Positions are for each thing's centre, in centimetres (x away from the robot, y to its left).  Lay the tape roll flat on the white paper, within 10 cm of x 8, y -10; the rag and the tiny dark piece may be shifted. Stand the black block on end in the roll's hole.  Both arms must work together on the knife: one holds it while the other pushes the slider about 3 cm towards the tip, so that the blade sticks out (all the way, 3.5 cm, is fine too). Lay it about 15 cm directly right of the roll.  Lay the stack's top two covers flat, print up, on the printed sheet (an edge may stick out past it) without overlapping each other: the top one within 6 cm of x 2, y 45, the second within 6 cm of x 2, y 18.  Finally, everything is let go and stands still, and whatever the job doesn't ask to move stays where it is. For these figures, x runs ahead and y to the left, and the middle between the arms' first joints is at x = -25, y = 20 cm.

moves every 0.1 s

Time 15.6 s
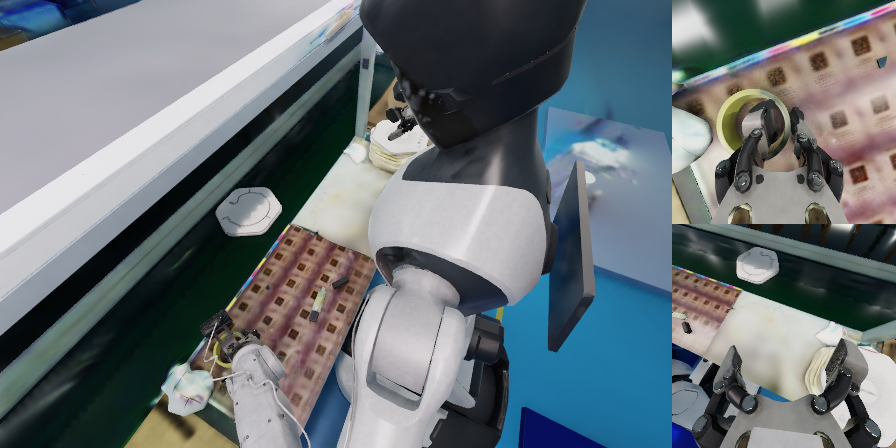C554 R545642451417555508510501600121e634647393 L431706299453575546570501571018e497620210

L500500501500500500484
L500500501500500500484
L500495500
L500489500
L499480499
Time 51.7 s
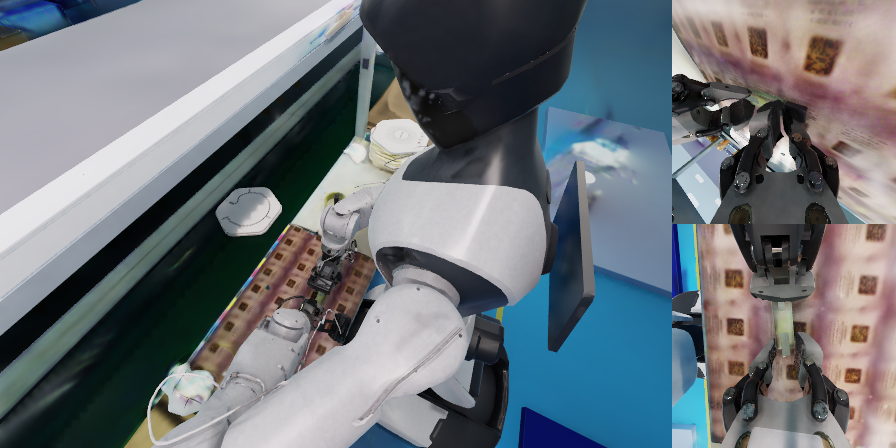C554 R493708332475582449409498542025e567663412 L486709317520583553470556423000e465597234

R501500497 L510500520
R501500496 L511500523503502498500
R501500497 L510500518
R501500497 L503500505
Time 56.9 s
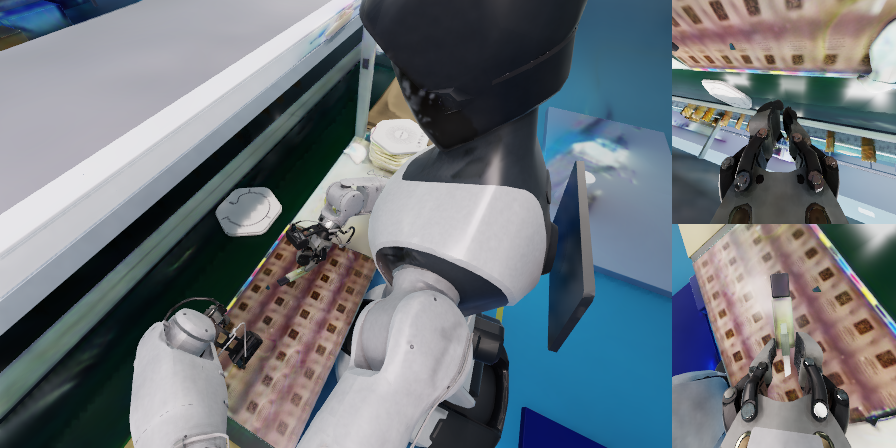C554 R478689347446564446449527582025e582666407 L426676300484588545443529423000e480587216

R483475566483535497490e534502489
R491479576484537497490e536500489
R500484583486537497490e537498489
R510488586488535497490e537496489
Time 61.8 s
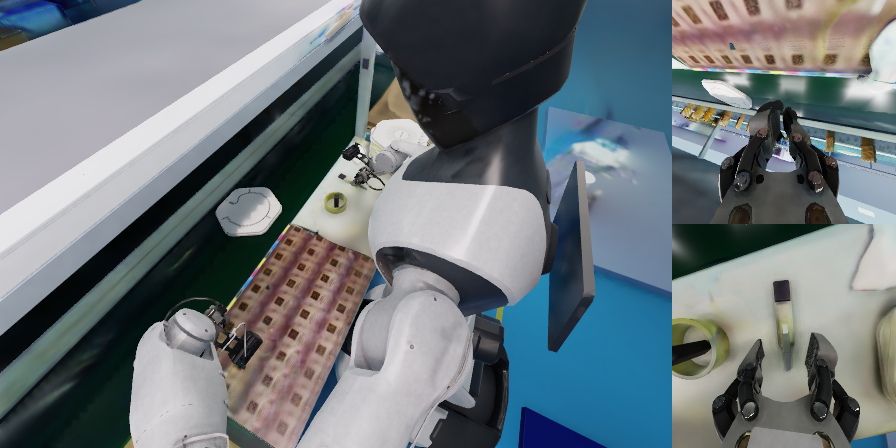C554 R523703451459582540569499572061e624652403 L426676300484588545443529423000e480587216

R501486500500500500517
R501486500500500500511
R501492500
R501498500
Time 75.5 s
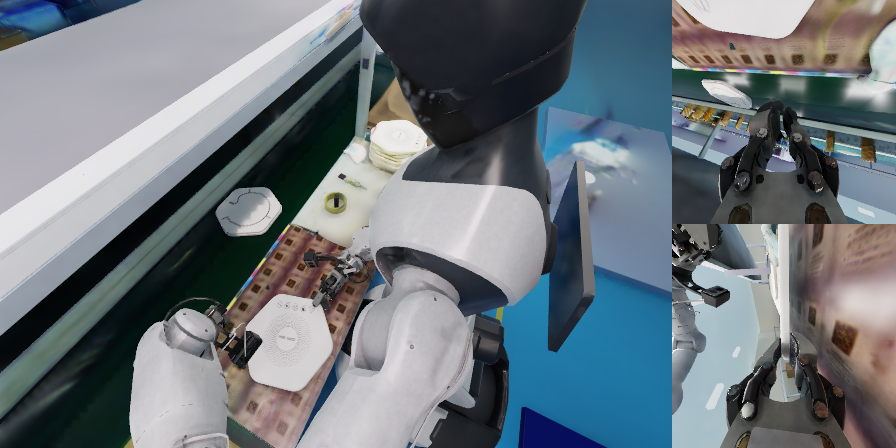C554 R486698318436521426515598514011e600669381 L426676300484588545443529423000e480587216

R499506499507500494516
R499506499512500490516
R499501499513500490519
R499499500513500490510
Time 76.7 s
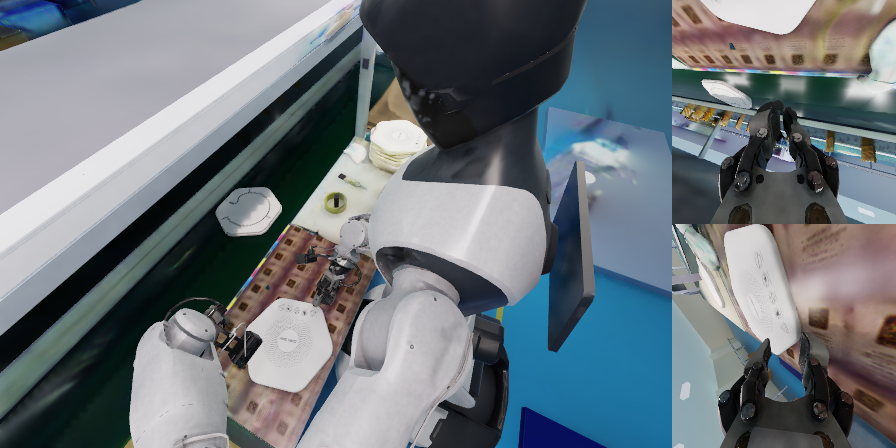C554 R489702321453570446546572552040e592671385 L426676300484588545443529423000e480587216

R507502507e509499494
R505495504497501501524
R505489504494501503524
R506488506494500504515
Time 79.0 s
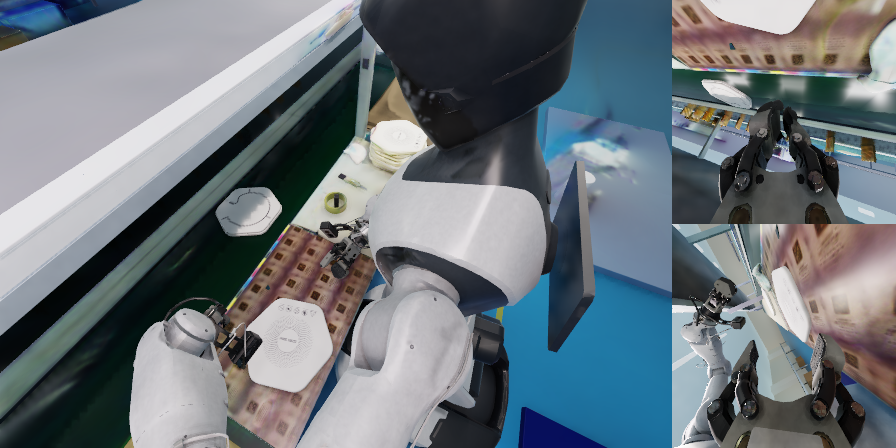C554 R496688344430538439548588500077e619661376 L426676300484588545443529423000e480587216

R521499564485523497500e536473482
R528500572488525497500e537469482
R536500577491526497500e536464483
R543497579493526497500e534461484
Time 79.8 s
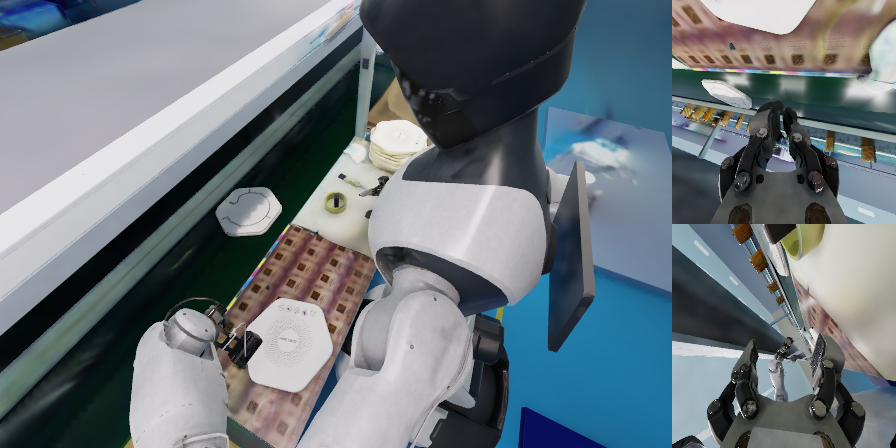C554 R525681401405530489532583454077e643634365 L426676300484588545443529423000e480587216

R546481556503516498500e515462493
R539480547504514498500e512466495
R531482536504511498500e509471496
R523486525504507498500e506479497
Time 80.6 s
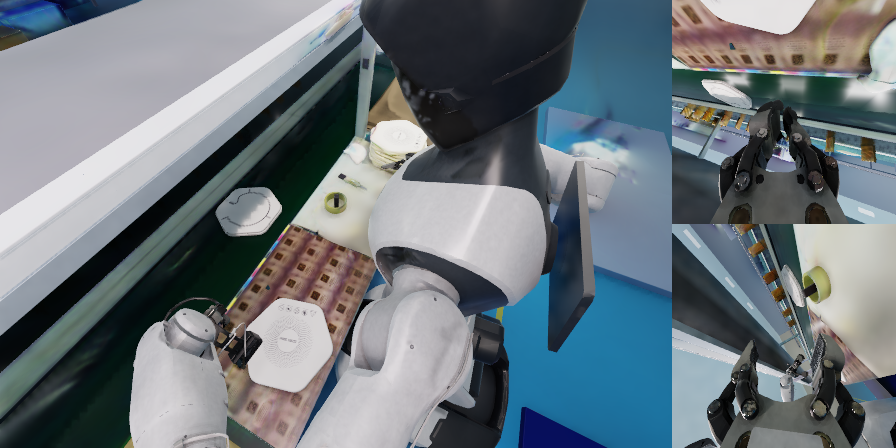C554 R544670424406532513523585453077e649617363 L426676300484588545443529423000e480587216

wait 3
R512513517501504495500e500502503
R545539559503514482500e501505510
R589558606505526468500e502507518
R565534575505519479500e501505513
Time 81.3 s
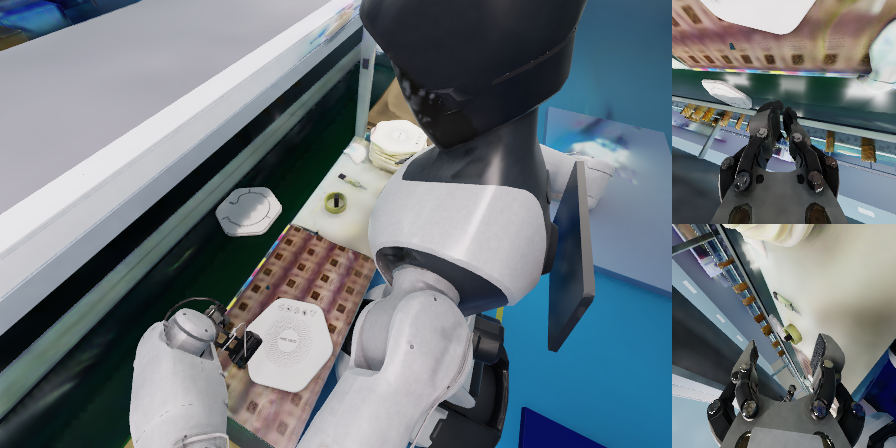C554 R565685449424555534535579449077e649619366 L426676300484588545443529423000e480587216

R579520580507521479500e501505514
R604516593506528475500e501506517
R594504578507524480500e501505515
R538497532503510492500e500503507
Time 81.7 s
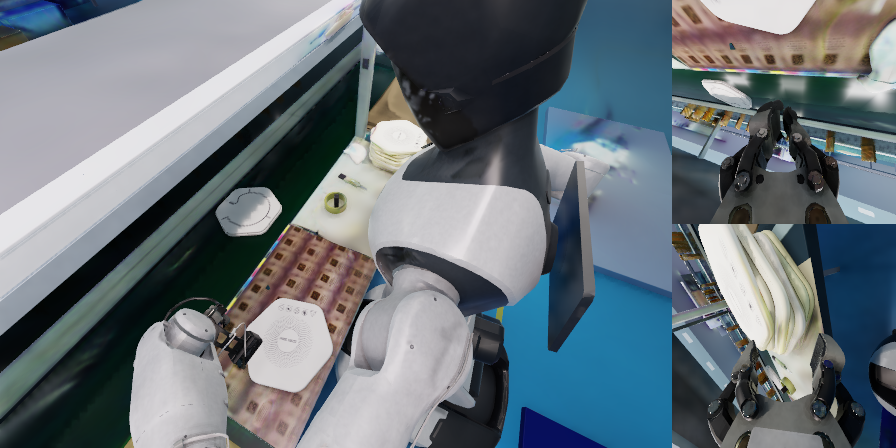C554 R597690478456569557539572443077e649620371 L426676300484588545443529423000e480587216

R507499507
R498499501
hold
hold
R497503504499499499500
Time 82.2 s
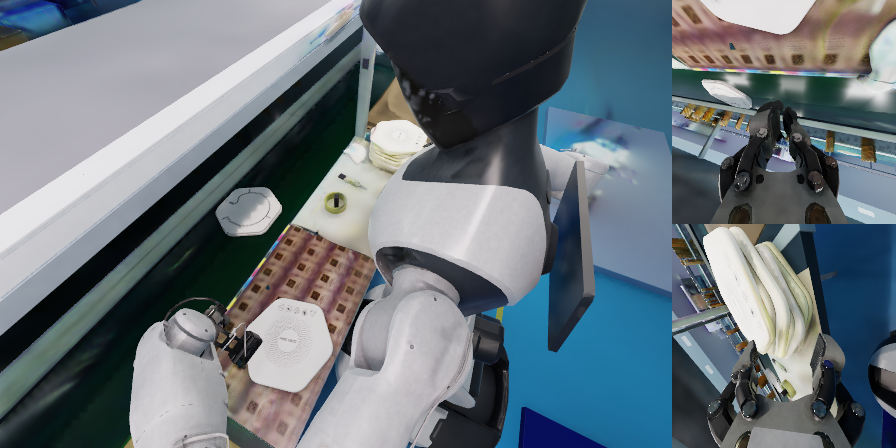C554 R598690479457570557540572443077e649620372 L426676300484588545443529423000e480587216

R495507508496499497500
R494509510495499496510
R493509510495499496510
R493509510495499496507e497508519
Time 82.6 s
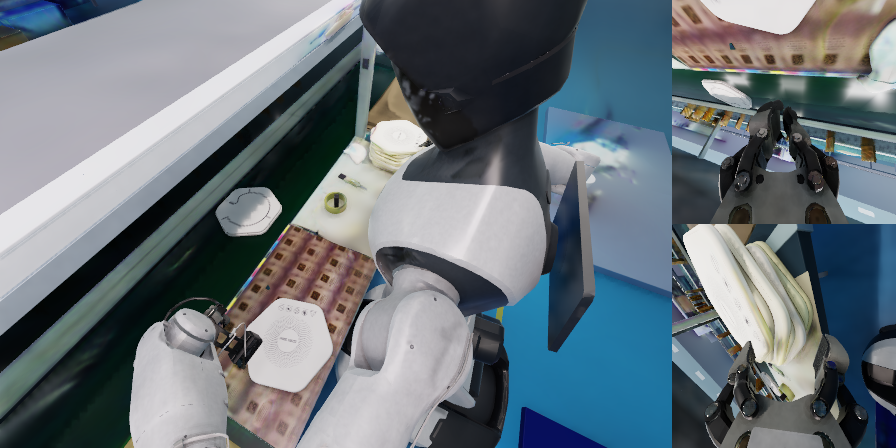C554 R596693482460575552543566438086e650621379 L426676300484588545443529423000e480587216

R494508508496499497500e497508516
R496508506
R499509503
R502507497
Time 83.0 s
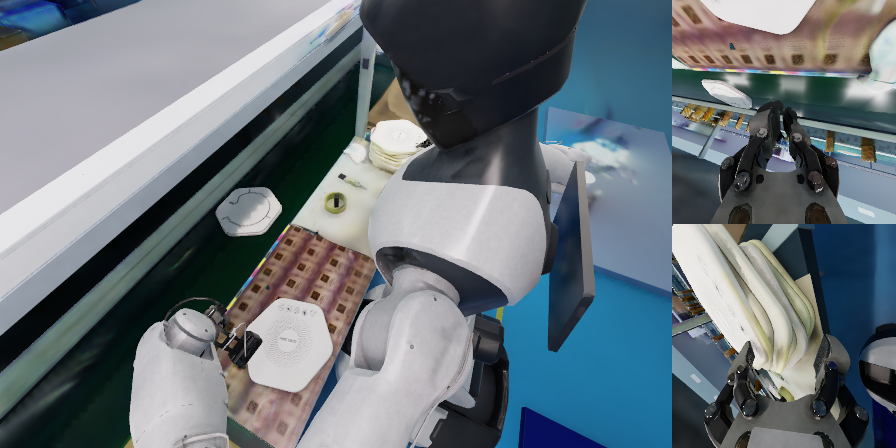C554 R594697484462578550545563437088e649624383 L426676300484588545443529423000e480587216

R505504493
R508504489
R510504487
R511504486
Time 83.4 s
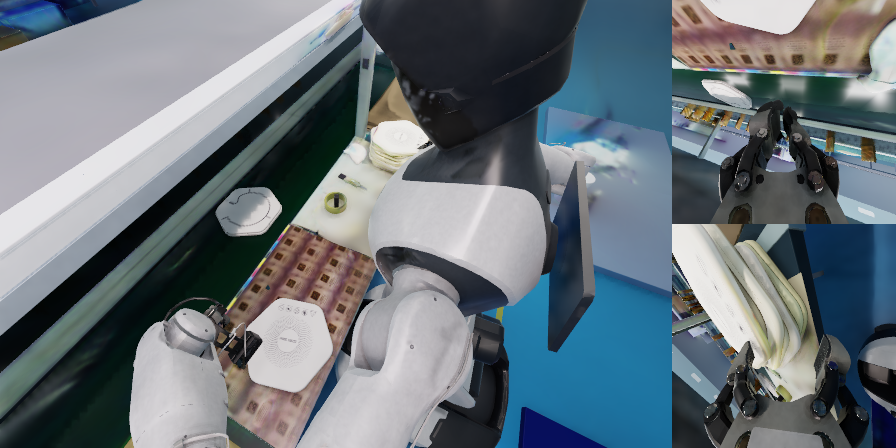C554 R596697481461577550545563437089e649622380 L426676300484588545443529423000e480587216

R511503487
R510503488
R509503489
R506497492501500501495
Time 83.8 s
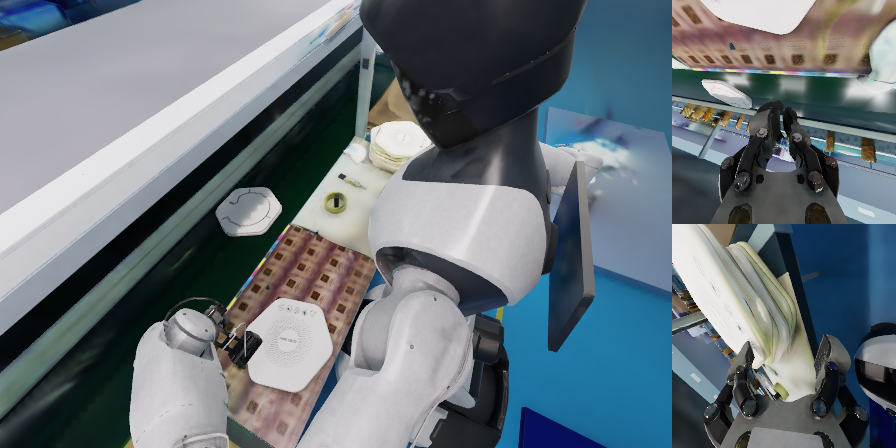C554 R599697478461577550545564437088e649621376 L426676300484588545443529423000e480587216

R503492495503500503495e497505483
R500492500509500507486e494513479
R497493505515500511489
R498499503514500512483
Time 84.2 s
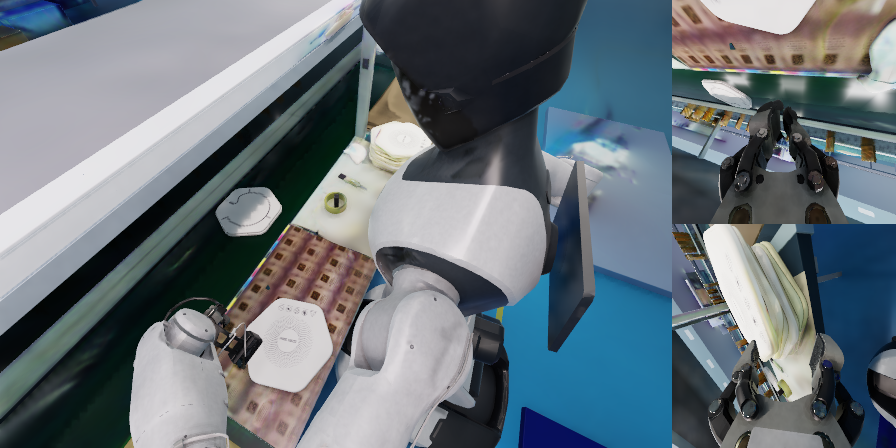C554 R599693478453563561538577449073e647625369 L426676300484588545443529423000e480587216

R498500502514501512488
R497499503514501512482
R496499503514500512488
R496499504514500512483
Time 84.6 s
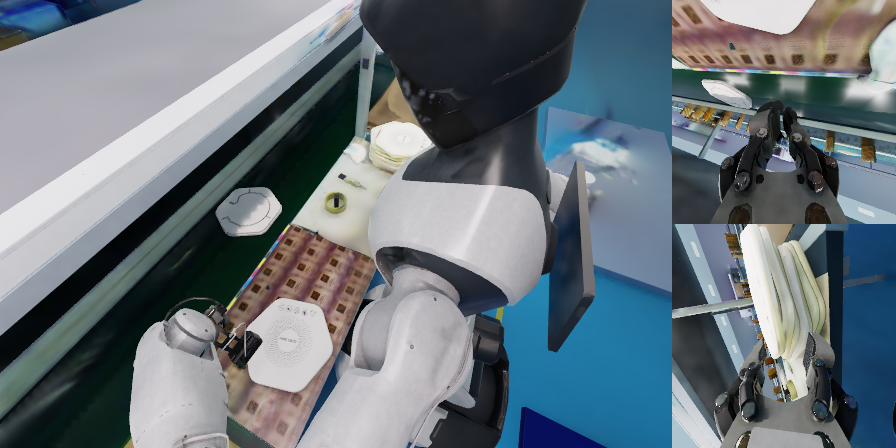C554 R598691479444542571525591466054e643633365 L426676300484588545443529423000e480587216

R497500503514501512488
R497499503514501512483
R496500504514500512488
R496500504512500510485
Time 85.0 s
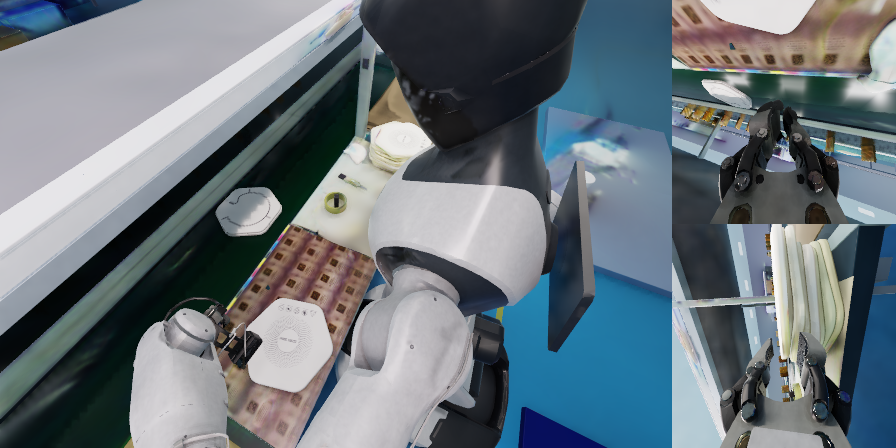C554 R597690481439513578507599488032e636643365 L426676300484588545443529423000e480587216

R497501503509500508491
R497499502507500506495
R498500502503500503500
R498500501
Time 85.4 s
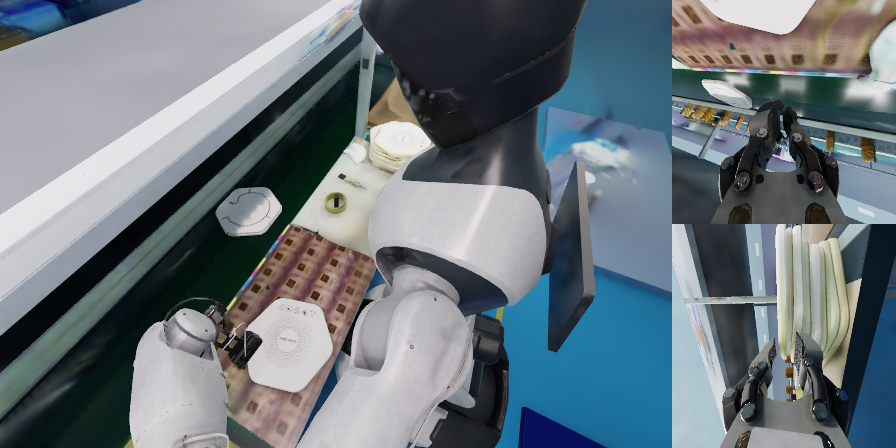C554 R597690481439504579500600496025e633648367 L426676300484588545443529423000e480587216

hold
hold
hold
R499499500501500500475
R499500500501500500475
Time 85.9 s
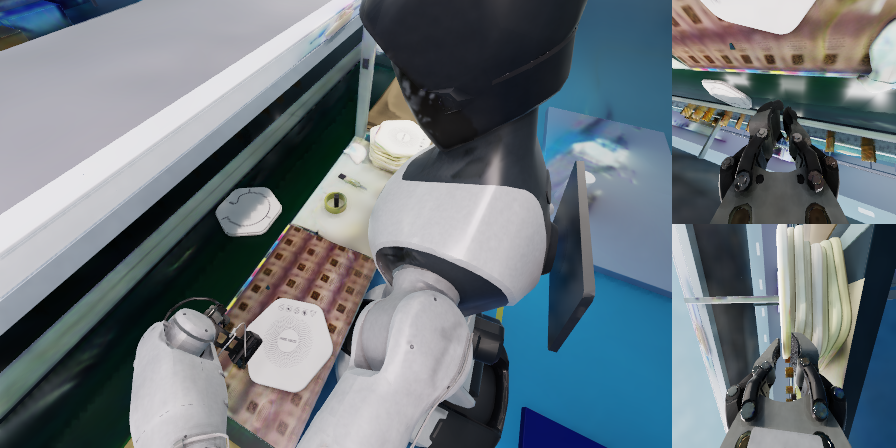C554 R597690481439503579500600496012e633648367 L426676300484588545443529423000e480587216

R500501500500500500486
R500500500500500500491
R500500500500500500491
R500500500500500500491
R500494500
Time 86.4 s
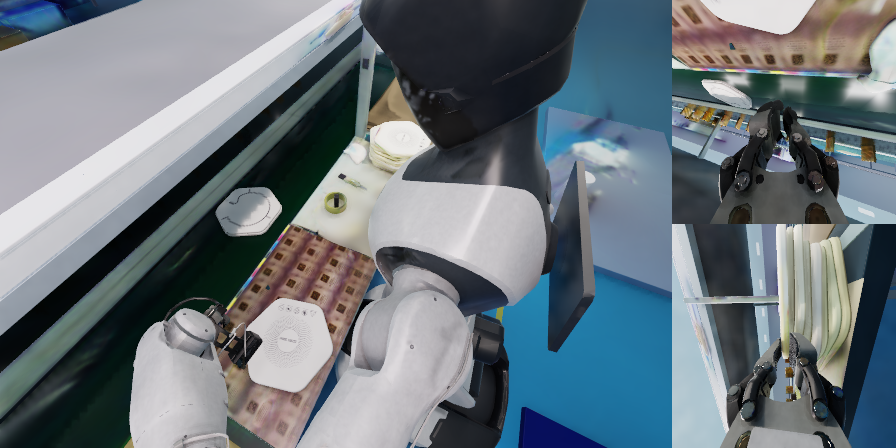C554 R597690481439503579500600496010e632648367 L426676300484588545443529423000e480587216

R500488500
R502485500
R503485500
R502485500
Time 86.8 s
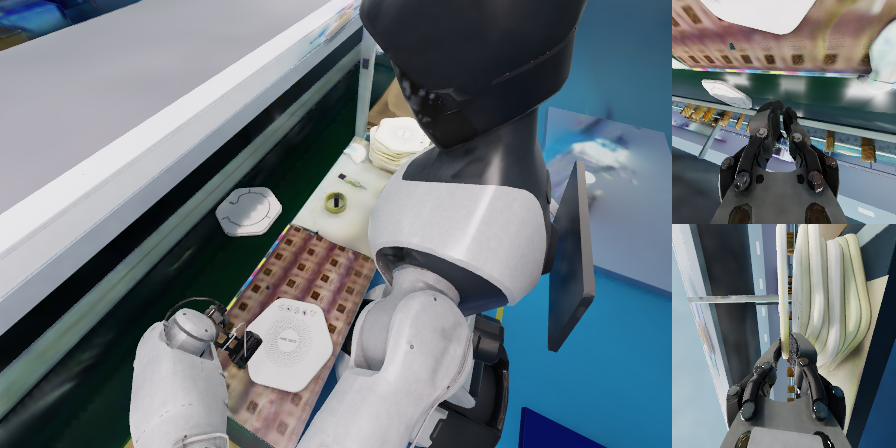C554 R596684481438503579500600496010e634646365 L426676300484588545443529423000e480587216

R502485500
R502491500
R502497500
R502500500
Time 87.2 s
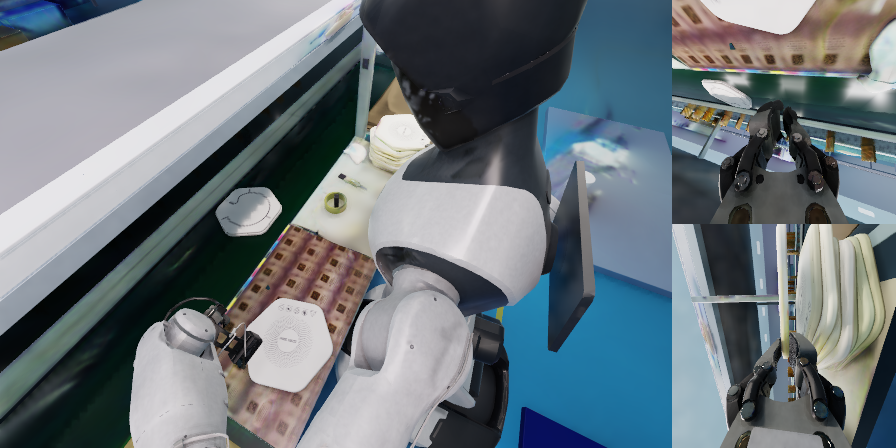C554 R596681481438503579500600496010e636644365 L426676300484588545443529423000e480587216

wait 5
R478498492500492499491e503497503
R424494464501472497491e510491512
R371492417500449496491e518482523
R411495436500464498491e513487517
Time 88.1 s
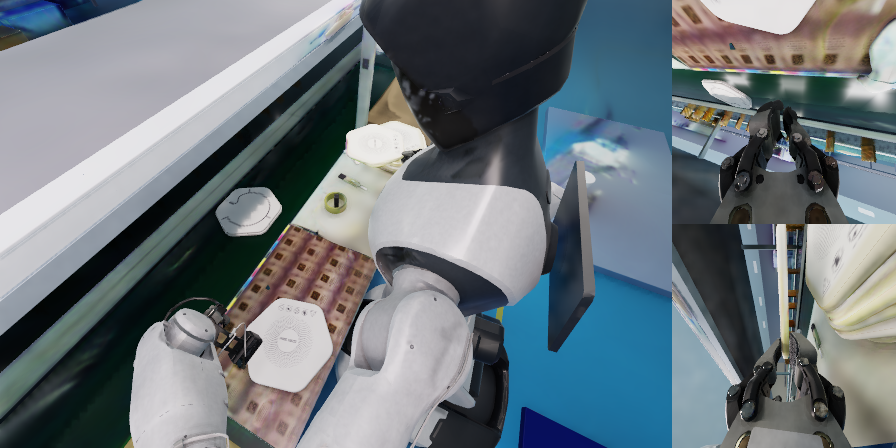C554 R566679463412505547505600498010e639640369 L426676300484588545443529423000e480587216

R421496406498459498491e514484520
R418494359497444497491e517477526
R444493393497459499491e511484520
R476493413496470500491e508486515
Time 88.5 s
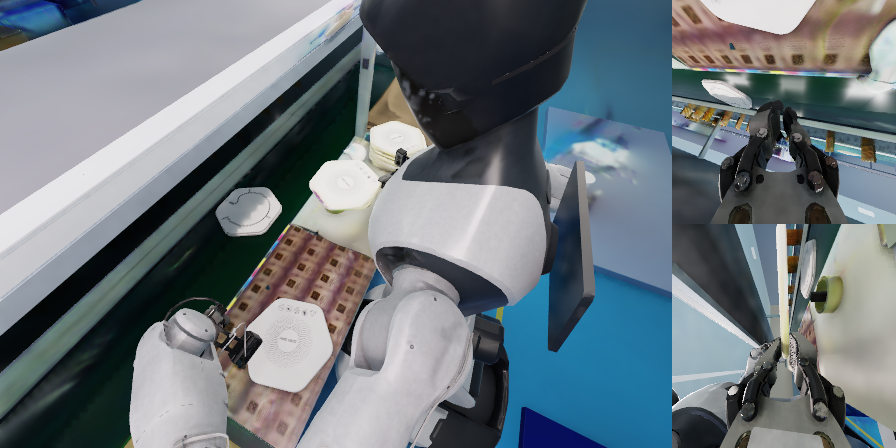C554 R541676422401508490508600499010e644634377 L426676300484588545443529423000e480587216

R486494423497474500491e507488513
R492495452498484501491e504493508
R499499490499497500491
hold
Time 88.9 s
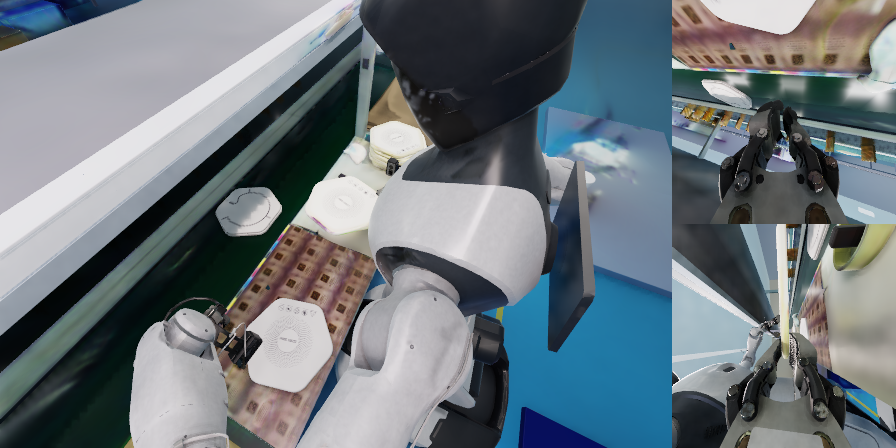C554 R538675407404507473508600498010e645631379 L426676300484588545443529423000e480587216

hold
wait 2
R495507491500497500491e497507501
R481522471500491499491e487523502
R465535448500483499491e475540505
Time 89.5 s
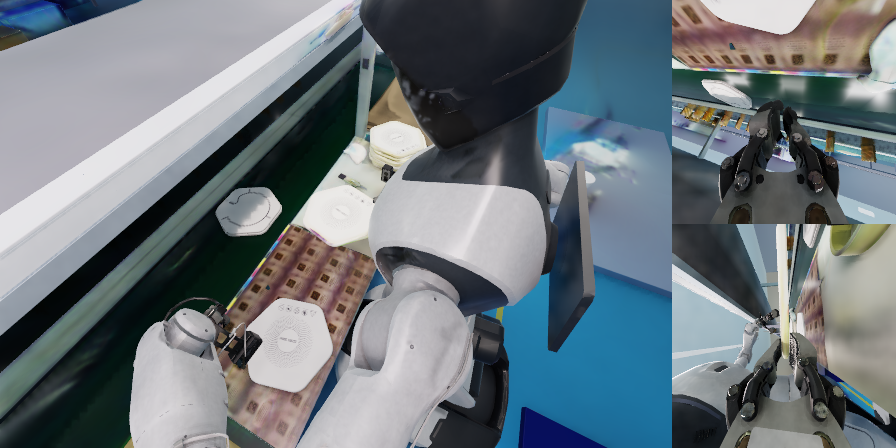C554 R533681399407509464511599499010e642637380 L426676300484588545443529423000e480587216

R455537436501479499491e466548507
R456531438503479500491e464544508
R469517457502485501491e473530507
R486505482501493501491e487513504
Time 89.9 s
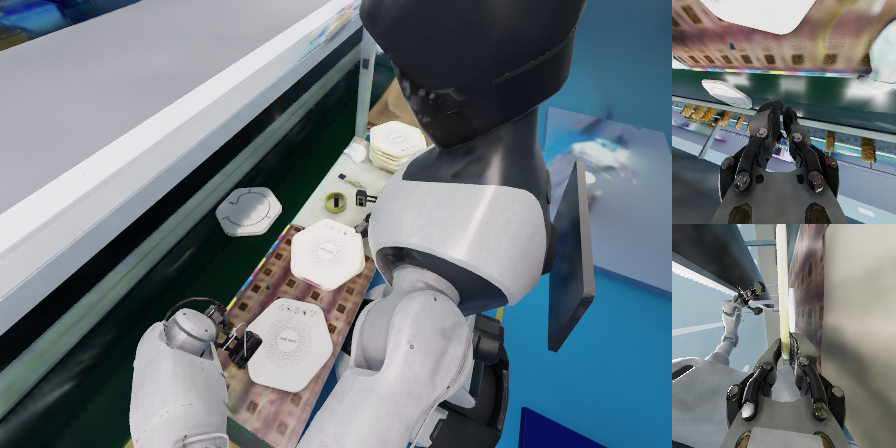C554 R520692379419512443511599504010e632651383 L426676300484588545443529423000e480587216

R496501496
hold
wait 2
R500506499501500498491
R500511500502500497491
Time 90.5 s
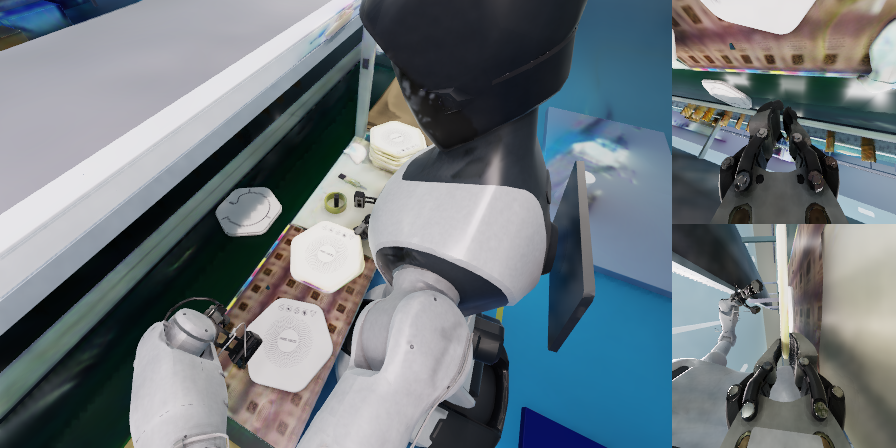C554 R519694379419514442513599506010e631652383 L426676300484588545443529423000e480587216

R500514501503500495505
R499515500504500494500
R499510500504500496500
R499505500506500493517
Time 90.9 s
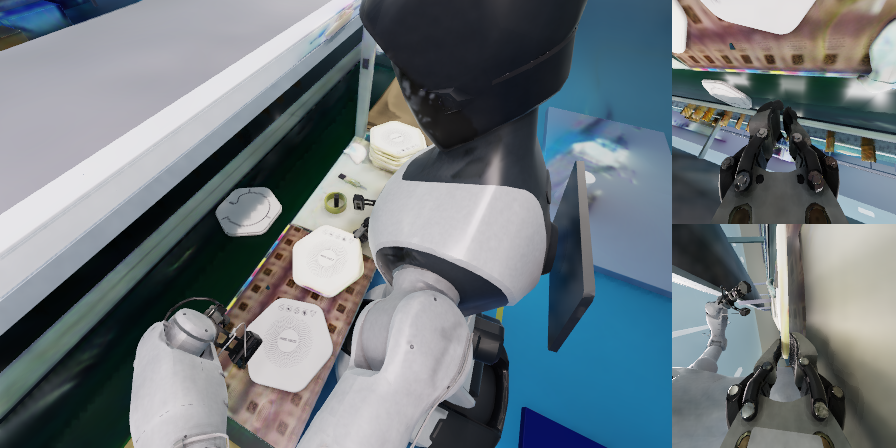C554 R519699379421524444521597512012e631652383 L426676300484588545443529423000e480587216

R499504500509500488517
R500503500511500486519
R501502500511500486510
R501501500510500486509
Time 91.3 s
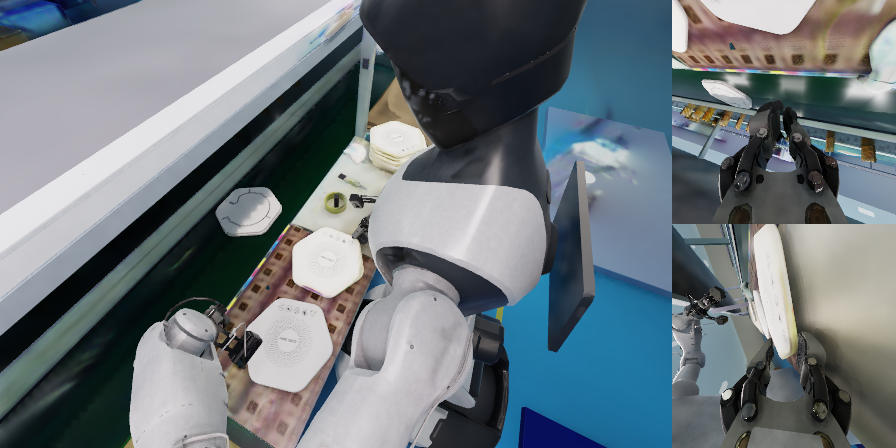C554 R519701379428548449541588525034e633649385 L426676300484588545443529423000e480587216

R501501500510499486505
R501501500511499487506
R501500501511499487500
R505499503507499492500
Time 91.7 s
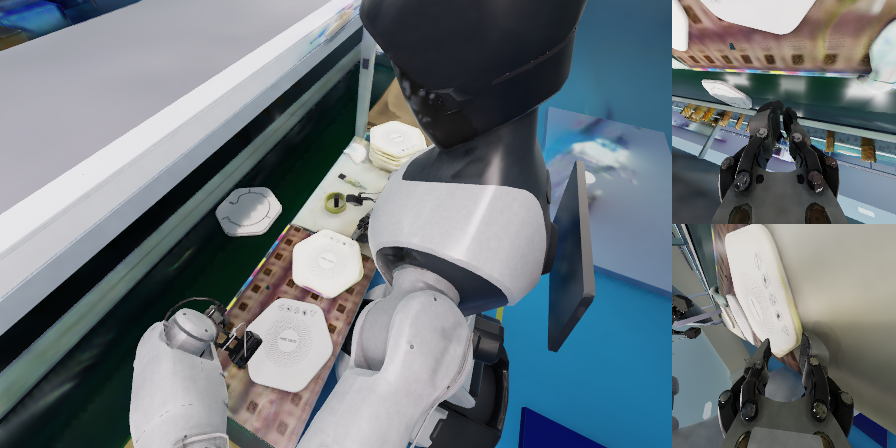C554 R519702379440567457557574536040e633648389 L426676300484588545443529423000e480587216

R508497506503499498500
R512501508
R512501508501500498500
R509502506
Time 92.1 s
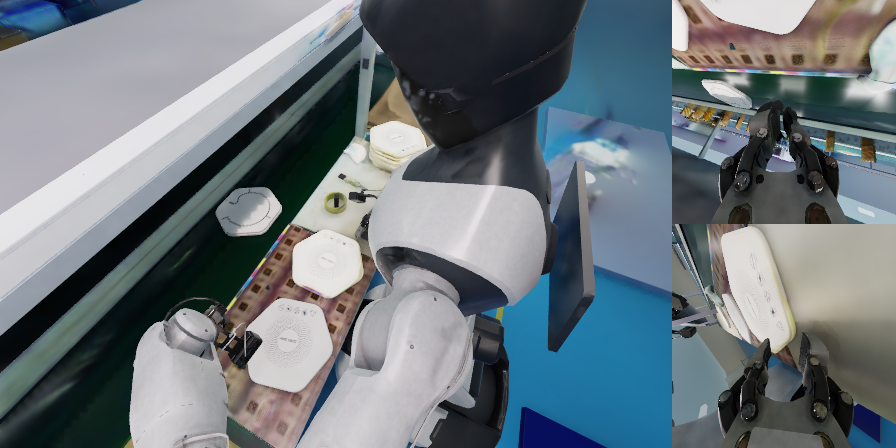C554 R523702382441570458558572538041e635646390 L426676300484588545443529423000e480587216

R506495504499500501523
R506490504497500504523
R507488505496500506515
R508488505496501506500
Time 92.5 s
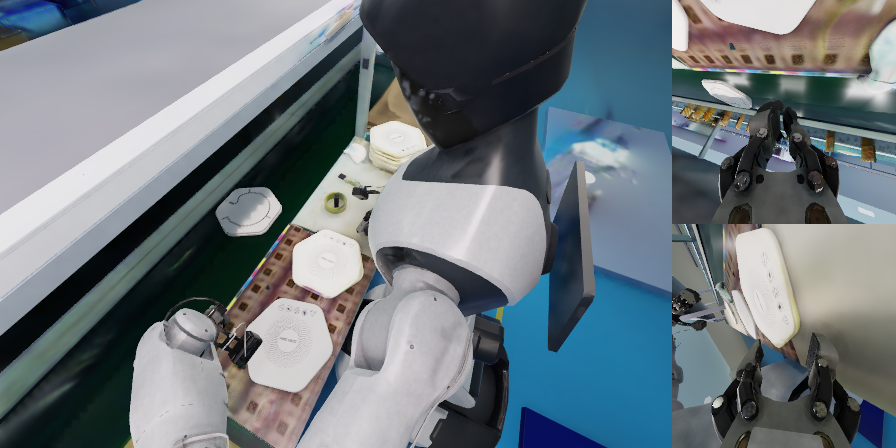C554 R525697383437563455552578535063e638643388 L426676300484588545443529423000e480587216

R506493504497501503500
R505493503497500503514
R503489503496500505514
R503491503496501504509
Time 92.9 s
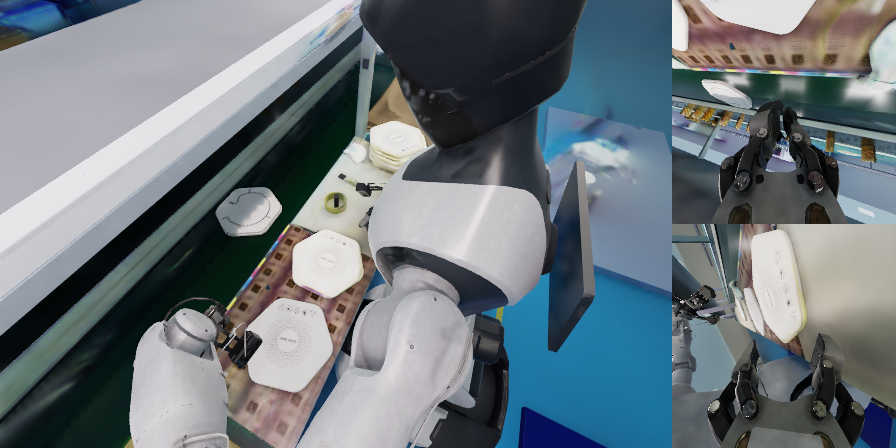C554 R526693384433556452547583531077e639641386 L426676300484588545443529423000e480587216

R503496502
R502500501
hold
hold
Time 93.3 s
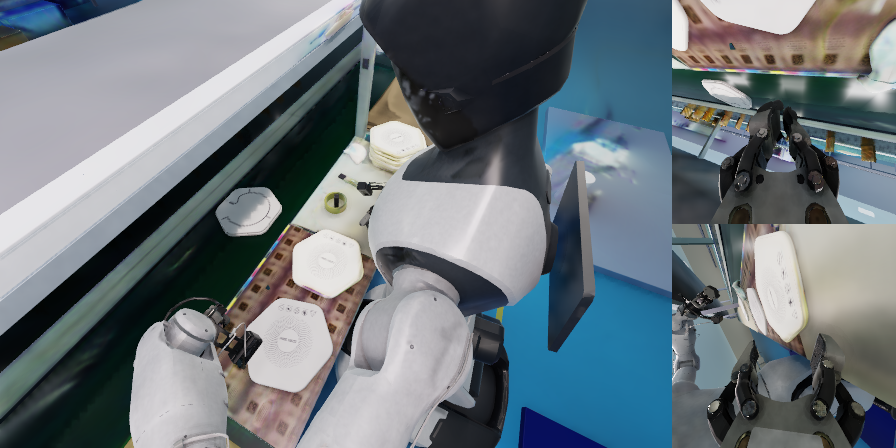C554 R527692384432555452547583530077e640641385 L426676300484588545443529423000e480587216

hold
hold
hold
hold
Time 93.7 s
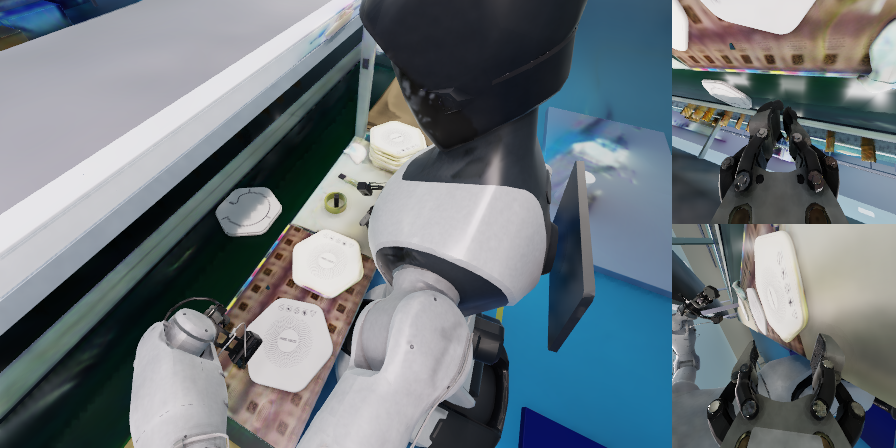C554 R527692384432555452547583530077e640641385 L426676300484588545443529423000e480587216

hold
hold
hold
hold
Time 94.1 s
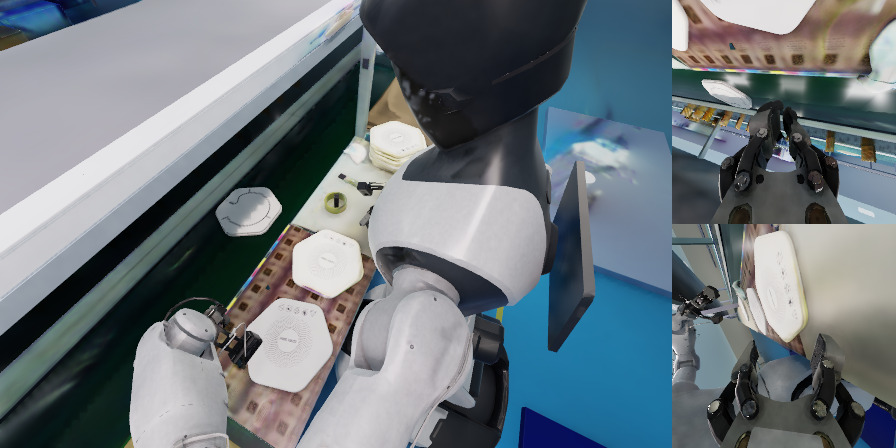C554 R527692384432555452547583530077e640641385 L426676300484588545443529423000e480587216

hold
hold
hold
hold
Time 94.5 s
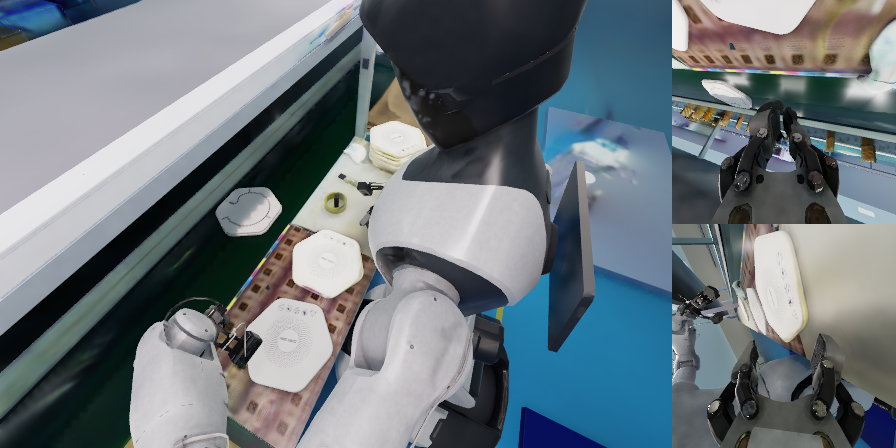C554 R527692384432555452547583530077e640641385 L426676300484588545443529423000e480587216

done
